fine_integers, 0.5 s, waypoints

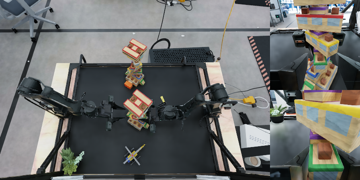R -50 -9 92, 1 98 -19, 100 -1 1, 31. L -50 84 154, -1 -98 -18, -100 1 -1, 45. Camera -295 17 1010, 41 0 -91, 0 -100 0
-4978,-877,9208,-13532,-13481,-11232,3122,-5003,8426,15421,13235,-13595,11196,4458

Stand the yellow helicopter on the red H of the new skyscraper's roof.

-5046,-938,9499,-13533,-13473,-11230,4590,-5007,8441,15411,13231,-13597,11193,4544
